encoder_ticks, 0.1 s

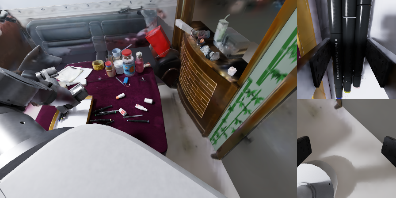R joints 90 -81 -85 -108 10 83 -1, 361 -370 52, 43 1 -90, -2 -100 -1, 94. L joints -116 -60 20 -53 15 89 33, 212 915 26, -1 0 -100, 63 -77 0, 42. Torso joints 343. Base. Head 34 49. Camera 50 36 870, 54 38 -75, 57 -82 -1
3070,1124,1078,821,2166,2989,2042,94,730,1370,2271,1450,2222,3063,2424,42,343,0,0,2048,2439,2601

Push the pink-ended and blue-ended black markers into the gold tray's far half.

3070,1124,1078,821,2166,2989,2042,94,731,1370,2271,1457,2220,3056,2422,54,343,0,0,2048,2437,2601
